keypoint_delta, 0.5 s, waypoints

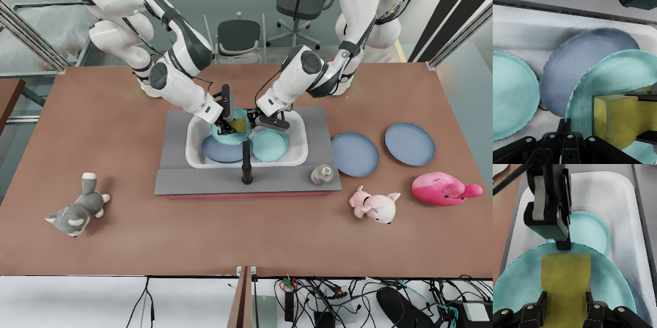R -65 681 415, 49 87 10, 5 8 -100, 44. L 15 706 430, -44 90 -1, -90 -44 0, 3. Camera 937, -2 94 34, 100 2 0

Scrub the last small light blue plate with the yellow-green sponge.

R500488505504502461500496538 L500505501505503501497499501
